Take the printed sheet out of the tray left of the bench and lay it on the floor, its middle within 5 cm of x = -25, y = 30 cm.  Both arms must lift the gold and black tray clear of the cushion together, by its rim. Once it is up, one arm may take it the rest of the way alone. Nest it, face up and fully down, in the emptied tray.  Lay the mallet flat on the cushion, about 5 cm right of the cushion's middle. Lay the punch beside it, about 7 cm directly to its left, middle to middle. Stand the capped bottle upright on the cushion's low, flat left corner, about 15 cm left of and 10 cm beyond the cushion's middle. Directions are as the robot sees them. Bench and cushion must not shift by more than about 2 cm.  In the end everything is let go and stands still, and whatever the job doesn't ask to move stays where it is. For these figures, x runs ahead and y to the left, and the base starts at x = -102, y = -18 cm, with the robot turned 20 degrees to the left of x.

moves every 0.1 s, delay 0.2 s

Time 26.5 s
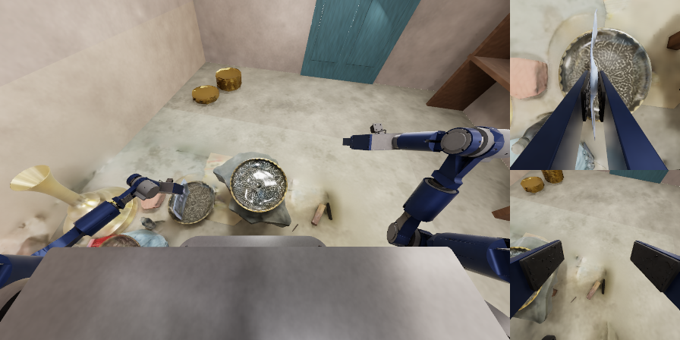C554 R597605364499569572600497503086e608616281 L398694358504593536600499492009e372617263 E500554

L499492496e496500496
L499498498e499500498
hold
hold
hold
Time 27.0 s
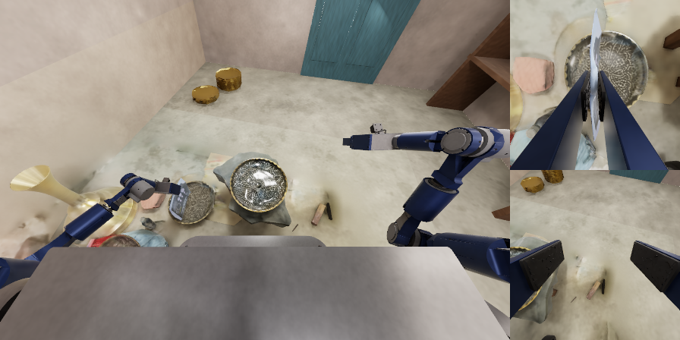C554 R597605364499569572600497503086e608616281 L397691356503593537600500492009e370616261 E500554

hold
hold
hold
hold
hold
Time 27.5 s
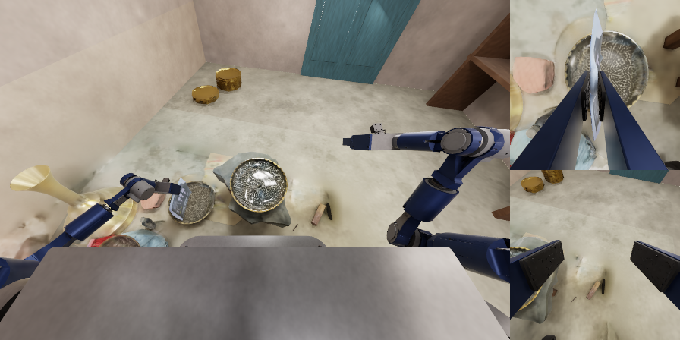C554 R597605364499569572600497503086e607616281 L397691356503593537600500492009e370617260 E500554

R496505499499500501460 L504500496
R493509498498500502460 L509499493499499499493
R491511497498500503466 L511499491
R491511497499500503479 L511499491499499499493
R491512497498500503492 L511499491499499498492
